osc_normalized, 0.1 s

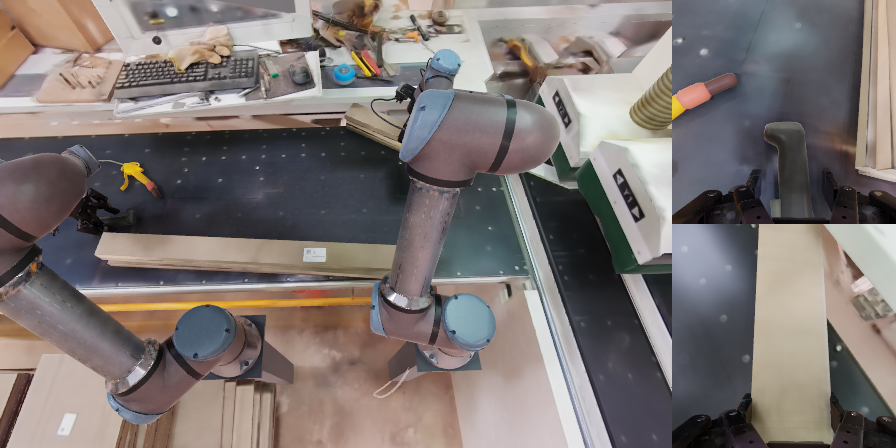R 664 -255 66, 11 18 -98, 84 -54 -1, 69. L 391 692 25, 5 -41 -91, -99 -14 1, 60. Camera -154 -8 975, 47 0 -88, -3 -100 -2

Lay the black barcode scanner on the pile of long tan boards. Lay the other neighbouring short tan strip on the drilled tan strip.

[0.000, 0.002, -0.002, 0.000, -0.002, 0.004, -0.34, 0.000, -0.001, 0.003, 0.000, 0.000, 0.000, 0.55]
